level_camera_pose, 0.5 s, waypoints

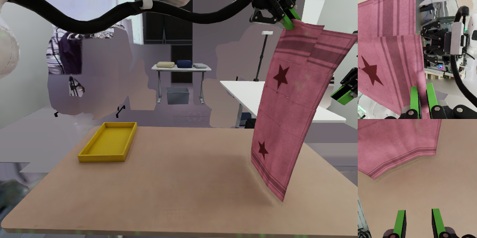R 503 154 469, -44 88 16, 34 0 94, 35. L 282 -45 469, 78 63 0, 63 -78 1, 12. Camera 498, 1 45 89, 100 -2 0
R626538367456588516534500594035 L571489367578563500563422501012

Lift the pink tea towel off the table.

R626538367456588516534500594036 L554498367557582500582443501000
